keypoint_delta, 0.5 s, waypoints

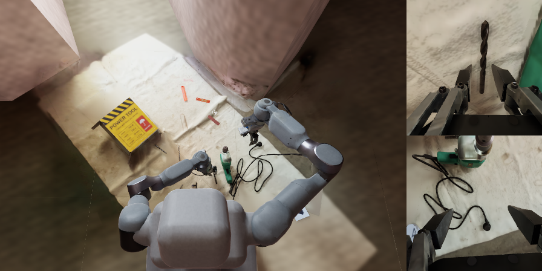R 239 1274 366, -12 97 -21, -33 16 93, 79. L 53 1524 197, 27 95 -15, 95 -24 22, 29. Camera 1539, -1 96 29, 100 1 0

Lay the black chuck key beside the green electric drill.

R500500500502499496499501504 L497491501506499501497501499
